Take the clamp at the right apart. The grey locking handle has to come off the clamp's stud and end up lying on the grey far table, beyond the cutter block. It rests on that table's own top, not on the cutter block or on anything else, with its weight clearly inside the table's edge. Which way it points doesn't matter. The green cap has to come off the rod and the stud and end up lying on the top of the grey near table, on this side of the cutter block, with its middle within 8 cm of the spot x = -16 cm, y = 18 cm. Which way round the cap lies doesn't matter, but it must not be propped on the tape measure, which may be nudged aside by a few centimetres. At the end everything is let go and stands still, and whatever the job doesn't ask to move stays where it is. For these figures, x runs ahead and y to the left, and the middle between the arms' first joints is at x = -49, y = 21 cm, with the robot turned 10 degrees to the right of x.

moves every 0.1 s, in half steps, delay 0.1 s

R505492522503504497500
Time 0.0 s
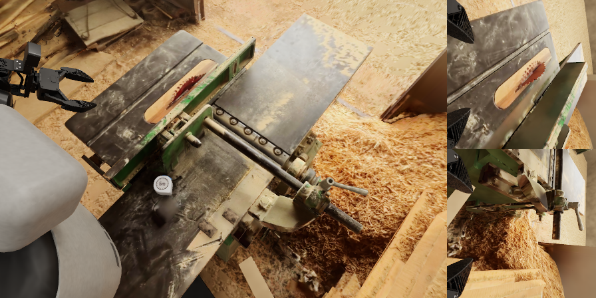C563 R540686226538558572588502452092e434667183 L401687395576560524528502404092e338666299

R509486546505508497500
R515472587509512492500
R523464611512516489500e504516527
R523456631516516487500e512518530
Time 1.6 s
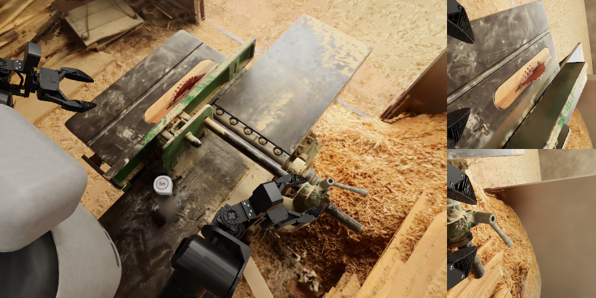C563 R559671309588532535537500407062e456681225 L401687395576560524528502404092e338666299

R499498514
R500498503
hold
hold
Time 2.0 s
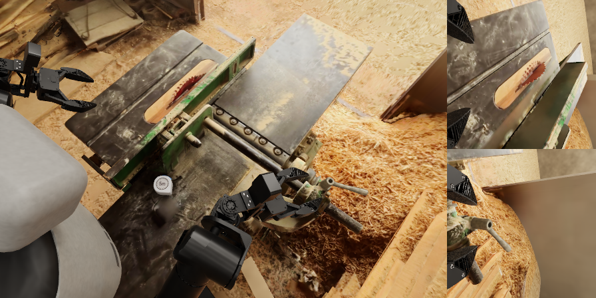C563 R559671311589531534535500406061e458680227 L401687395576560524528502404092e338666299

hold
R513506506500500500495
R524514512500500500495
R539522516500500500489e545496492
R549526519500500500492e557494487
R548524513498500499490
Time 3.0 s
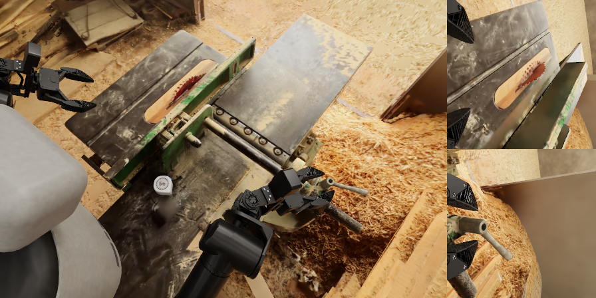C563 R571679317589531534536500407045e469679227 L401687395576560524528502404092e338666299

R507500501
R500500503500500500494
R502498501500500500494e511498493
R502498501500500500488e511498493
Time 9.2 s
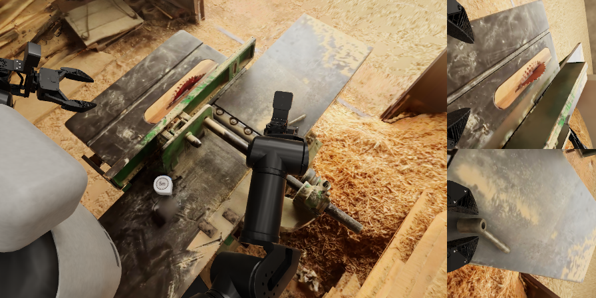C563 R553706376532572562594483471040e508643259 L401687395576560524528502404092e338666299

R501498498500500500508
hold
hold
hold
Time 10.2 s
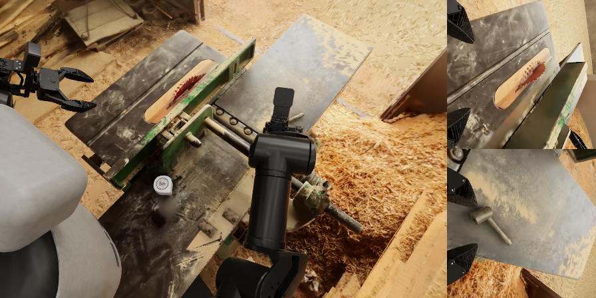C563 R551696371531573560594483471055e511643255 L401687395576560524528502404092e338666299

R516398426509518508500
R527422403511524512500
R527438396514526514500e501536439
R532456384513528516500e496540435
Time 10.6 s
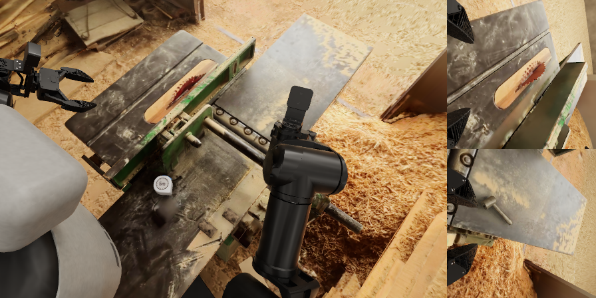C563 R554677354535572561591490459055e513646246 L401687395576560524528502404092e338666299

R534466378512528514500
R529482377508522509500
R526494375503516503500
R524506384500514500500e501514403
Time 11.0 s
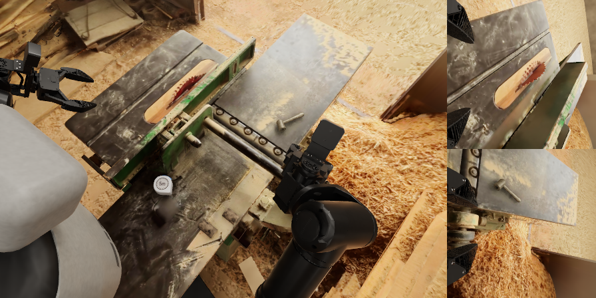C563 R560670330539570559583500445055e511653233 L401687395576560524528502404092e338666299

R523512392499512502500
R513514420499508502505
R511510445500506500505
R503506474e505488455
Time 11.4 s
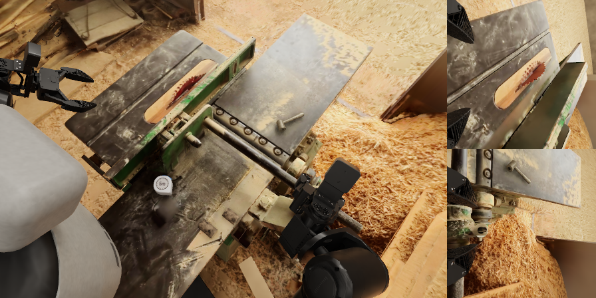C563 R563671311543570556579500439058e511655217 L401687395576560524528502404092e338666299

R502504491e509484469
R498506496
R497504500
hold
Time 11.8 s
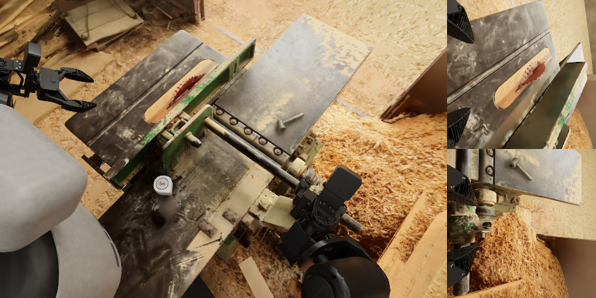C563 R564671309544570556579500438059e511654213 L401687395576560524528502404092e338666299

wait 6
R507510508
R512522517
R517538527499500502492
R520548532499500502491e513482487
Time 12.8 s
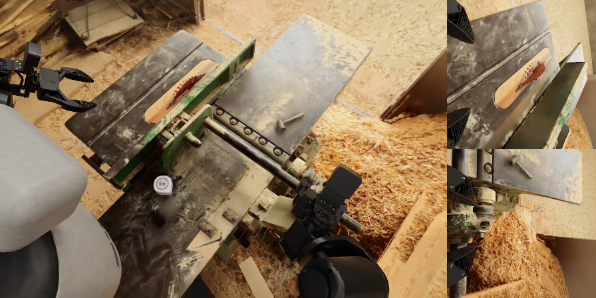C563 R566675311544570556579500438059e511654213 L401687395576560524528502404092e338666299

R520546529500500500490e515478481
R519548515497500497493
R510534513497500500495
R505524509
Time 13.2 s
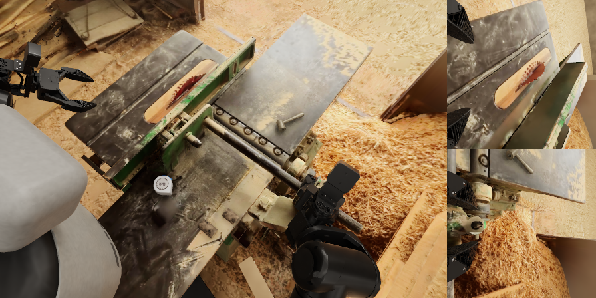C563 R570684317544570556578500438048e512652212 L401687395576560524528502404092e338666299

R504508508
R502502504e506490492
R503498503501500498460e508488491
R504500498498500499460
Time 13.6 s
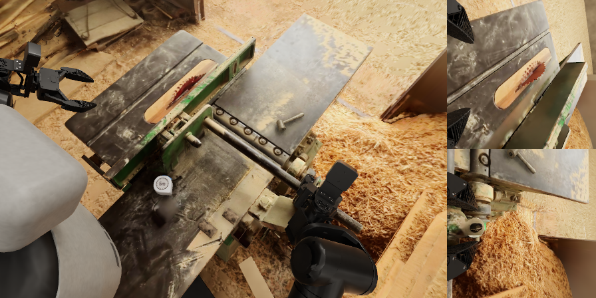C563 R570686318544571556578500438042e513652212 L401687395576560524528502404092e338666299

R502498501500500500463
R500498503500500500470
R500498503500500500470
R499498502500500500470
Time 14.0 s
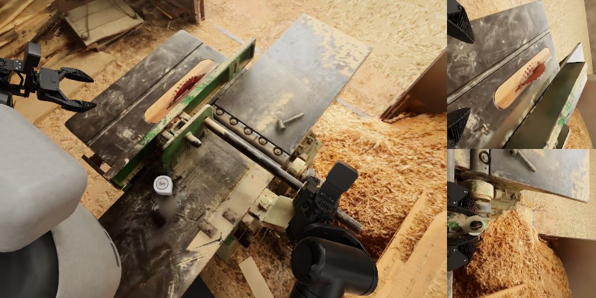C563 R570686317544571555578500438031e513651212 L401687395576560524528502404092e338666299

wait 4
R502496501
R502492501
R502486501
R502478501
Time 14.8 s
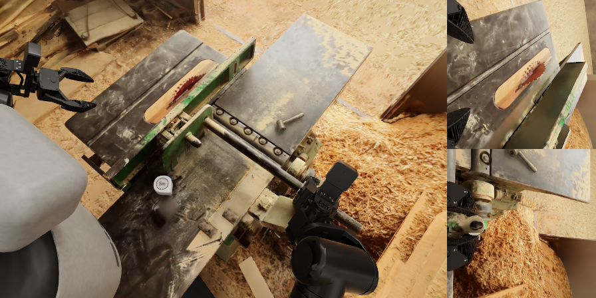C563 R570686317544571555579500438031e513651212 L401687395576560524528502404092e338666299

R505464504
R507450503
R509436505e520472504
R510430503e524464502
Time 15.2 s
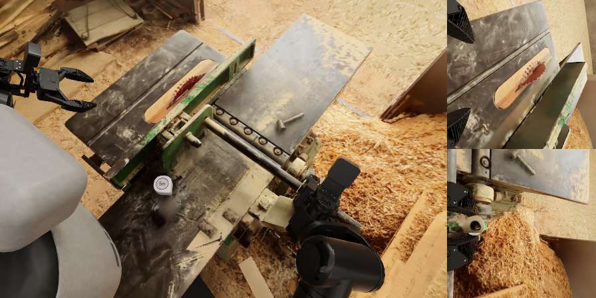C563 R569681317543572555579500438031e515649213 L401687395576560524528502404092e338666299

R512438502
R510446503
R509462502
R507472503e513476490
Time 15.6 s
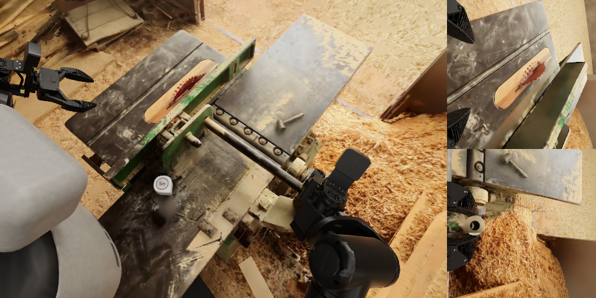C563 R569672317543572555579500438031e518644214 L401687395576560524528502404092e338666299

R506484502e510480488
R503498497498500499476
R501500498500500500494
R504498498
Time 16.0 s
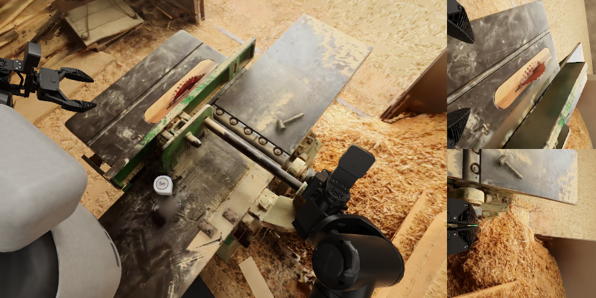C563 R570669318544571555578500438000e520642213 L401687395576560524528502404092e338666299

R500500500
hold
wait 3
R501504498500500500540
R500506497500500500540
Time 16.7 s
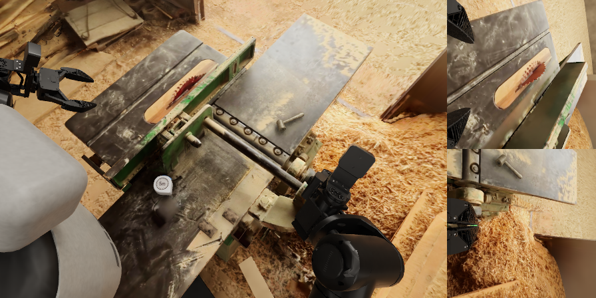C563 R570669318544571555578500438003e520642213 L401687395576560524528502404092e338666299

R500512497500500500540
R501516496500500500530
R501520493500500500518e499496482
R501522493500500500510e499496482
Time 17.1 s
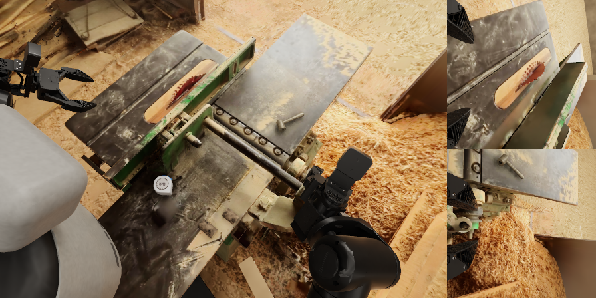C563 R570671318544570556579500438049e519643212 L401687395576560524528502404092e338666299

R501516493
R500508497
R501500498
hold
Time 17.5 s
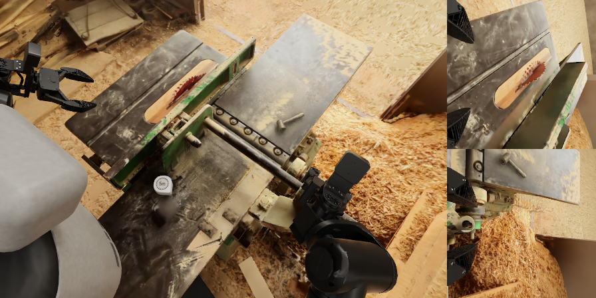C563 R570673317544571556579500438056e519643210 L401687395576560524528502404092e338666299

R501512498
R501526498
R500542500499500502494
R500550500499500502494
R500548500499500502493
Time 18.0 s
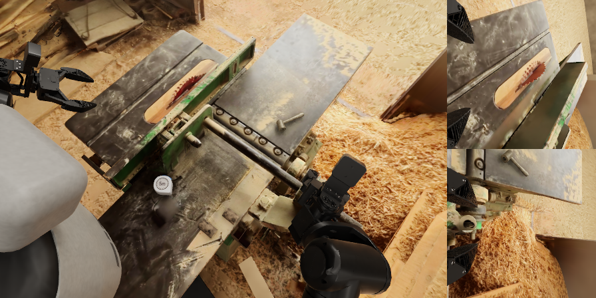C563 R570678317544570556579500438053e518644209 L401687395576560524528502404092e338666299

R497544500499500502495
R500528500
R498520499
R501510498
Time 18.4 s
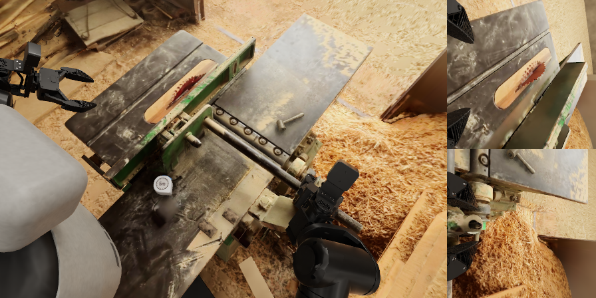C563 R570685318544571556579500438047e516646208 L401687395576560524528502404092e338666299

R500508500
R501504498500500500460
R500502500500500500460
R501502498498500499462
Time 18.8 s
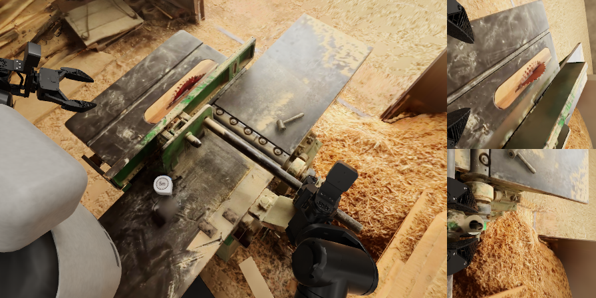C563 R570686318543571556579501438035e516646208 L401687395576560524528502404092e338666299

R501502498498500499470
R501502498500500500470
R501502498500500500470
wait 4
R501500498
R501498498
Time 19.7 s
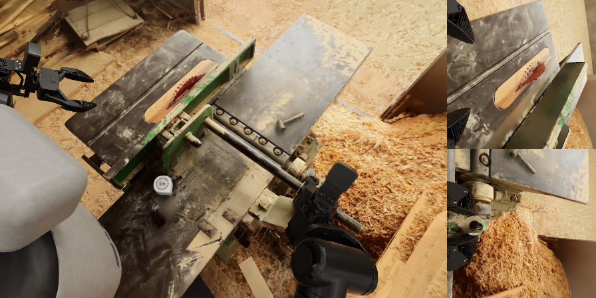C563 R570686318543571556579501438031e516647208 L401687395576560524528502404092e338666299

R501494498
R501490498
R501484498
R503478500
R504480501
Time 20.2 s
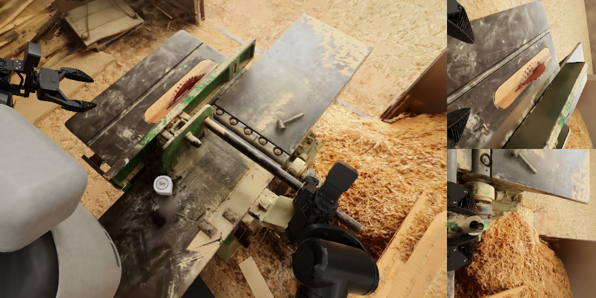C563 R569685317543571555579500438031e516646208 L401687395576560524528502404092e338666299

R505484504
R505486504
R505486504
R505486504
R505486504
R505486504
R505488504
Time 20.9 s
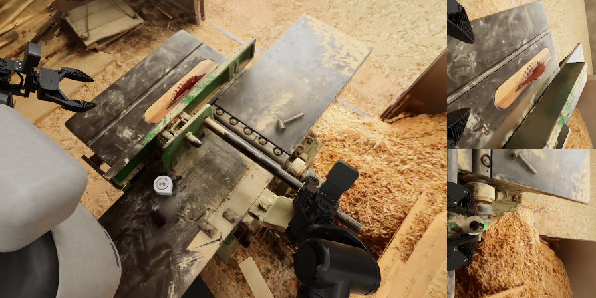C563 R569685317543571555579500438031e516646208 L401687395576560524528502404092e338666299

R503492503
R502496501
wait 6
R502492501
R500488500
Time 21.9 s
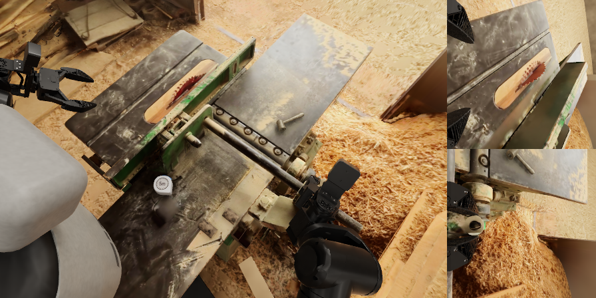C563 R570683317543571556579500438031e517646208 L401687395576560524528502404092e338666299

R500480500
R500476500
R502470501
R502468501
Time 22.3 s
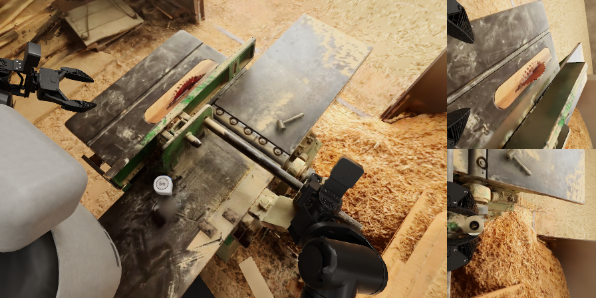C563 R570679317543571556579500438031e518644209 L401687395576560524528502404092e338666299

R499470502
R500468503
R502472501
R502472501
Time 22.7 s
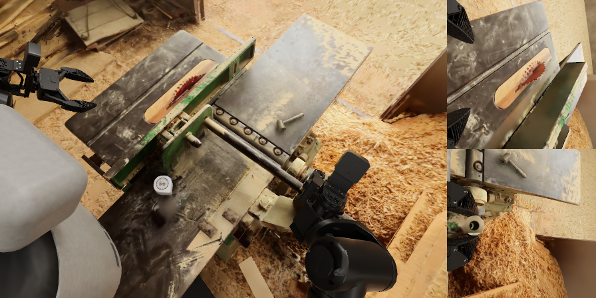C563 R570673317543571556579500438031e519642210 L401687395576560524528502404092e338666299

R500480500
R499488502
hold
hold
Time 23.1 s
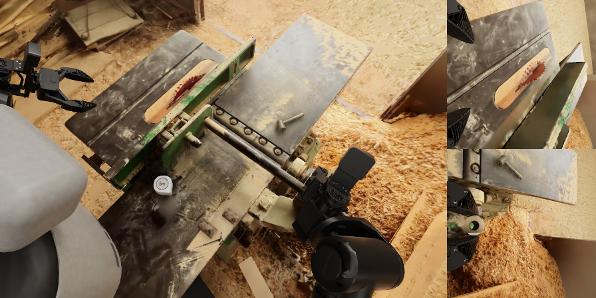C563 R570669318544570556579500438031e520641211 L401687395576560524528502404092e338666299

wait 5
R478500502500494500490
R457500506500488500490
R420502510500480500490
R396504514497474500490
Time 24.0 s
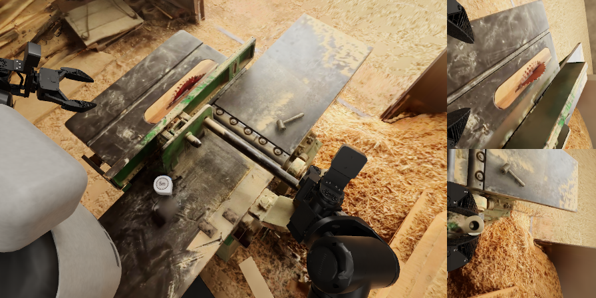C563 R564668319540570558582500443031e520641211 L401687395576560524528502404092e338666299

R378506517497468500490
R375504518500468500490e497500485
R368510517500466500490e497500485
R369516515498464499490
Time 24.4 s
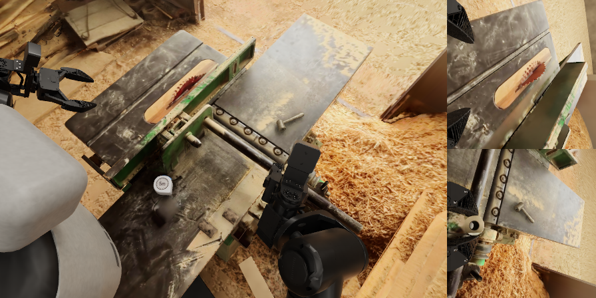C563 R540668323527571566592500462031e519642209 L401687395576560524528502404092e338666299

R369526515499466502490
R371532517499466502490
R374546516499472502490
R377554516500478500490e481530508
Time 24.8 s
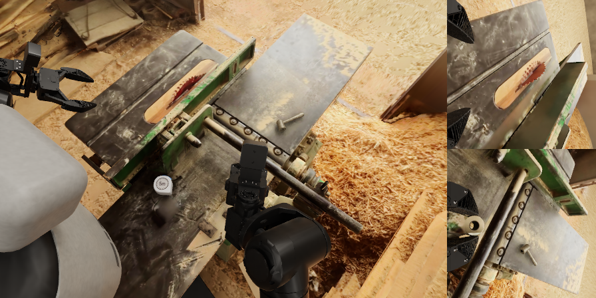C563 R515673326511571570599500484031e517646210 L401687395576560524528502404092e338666299

R378566515499480502490e478534505
R380576511499478502490
R389578511499480504490
R391576507499480504490
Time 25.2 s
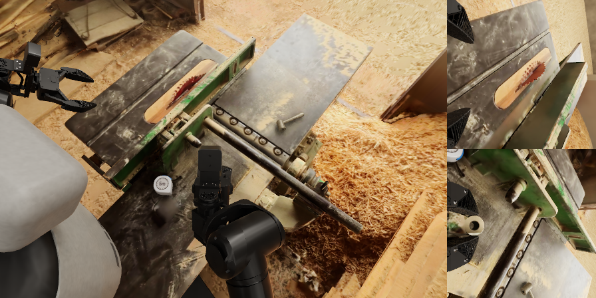C563 R493685330502570571600499498031e512653212 L401687395576560524528502404092e338666299

R421572506499486502490
R445572502497492503490
R471564497
R484558495
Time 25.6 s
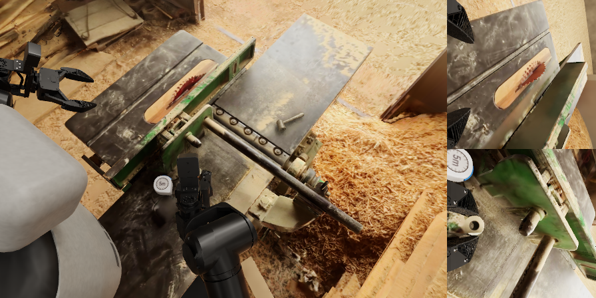C563 R480699332496570571600500506031e507659212 L401687395576560524528502404092e338666299

R492544494
R493534492
R493518497
R494510495
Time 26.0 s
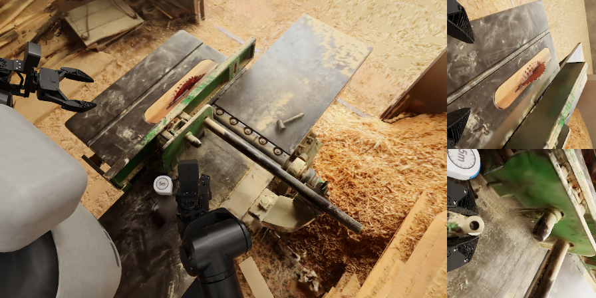C563 R479706331496571570600500506031e505660210 L401687395576560524528502404092e338666299

R494504498
R494504498
R494504498
R494504498
R494502498
R494504498
R496502499
R496502499
R496502499
R496502499
R496502499
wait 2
